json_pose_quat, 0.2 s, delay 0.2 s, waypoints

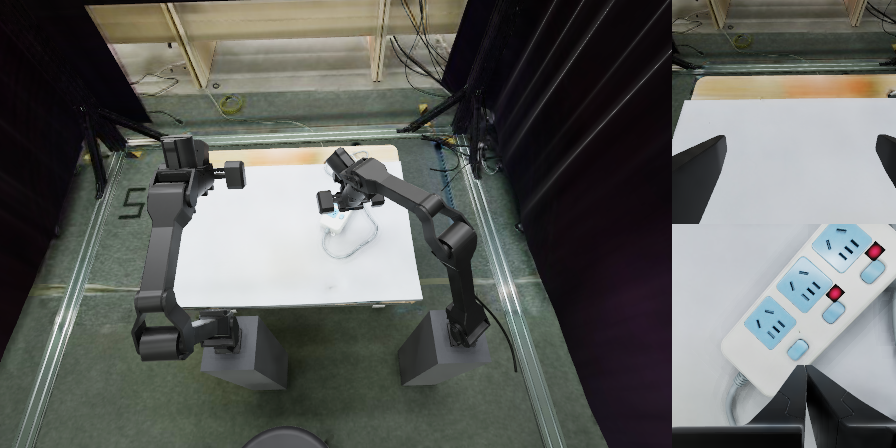R 359 -14 93, 23 19 -95, 21 -97 -14, 0. L 353 314 297, 78 1 -63, 1 -100 -1, 86. Camera -196 16 982, 49 0 -87, -3 -100 -1
{"right": {"position": [0.359, -0.014, 0.093], "rotation": [0.085, -0.984, -0.095, -0.126], "gripper": 0.000}, "left": {"position": [0.353, 0.314, 0.297], "rotation": [0.005, -0.902, -0.001, -0.431], "gripper": 0.086}}

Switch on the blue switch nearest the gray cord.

{"right": {"position": [0.370, 0.001, 0.061], "rotation": [0.087, -0.983, -0.095, -0.128]}}
